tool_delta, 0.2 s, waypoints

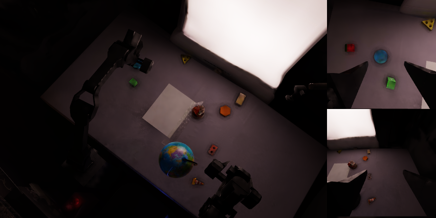R 256 1013 81, 50 64 58, 77 -1 -64, 86. L -123 1209 590, 16 93 34, 89 1 -46, 86. Camera 1297, 0 96 29, 100 0 0

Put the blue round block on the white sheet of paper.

R500500500 L498485536500494496500
